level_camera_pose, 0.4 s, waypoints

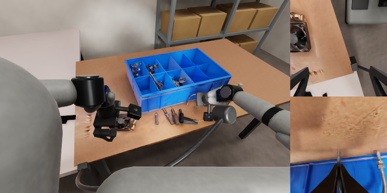R 316 594 542, 1 83 56, -100 0 2, 5. L -117 450 279, 1 100 -3, 1 -3 -100, 89. Base. Camera 634, 1 72 70, 100 -1 0
R579648385501583556400500502005 L471612320501600497501497400089 B500500500

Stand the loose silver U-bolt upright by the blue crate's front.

R579647387501583556400500502000
